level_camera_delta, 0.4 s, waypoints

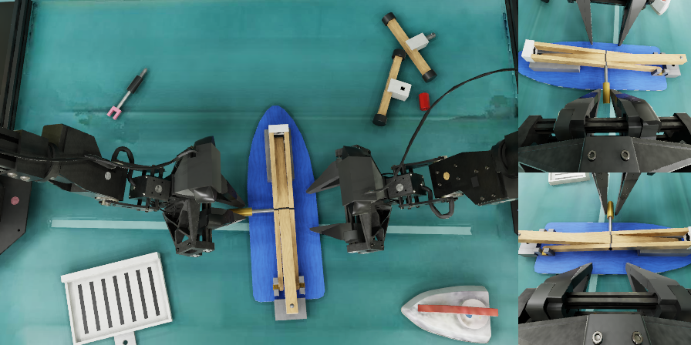R 75 775 158, -78 63 -6, -7 1 100, 49. L -43 766 155, 75 66 -5, 6 -14 -99, 12. Camera 799, -1 96 27, 100 1 0

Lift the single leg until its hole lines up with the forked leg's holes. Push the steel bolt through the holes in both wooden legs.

R504510501499501498501 L509501499500500501488
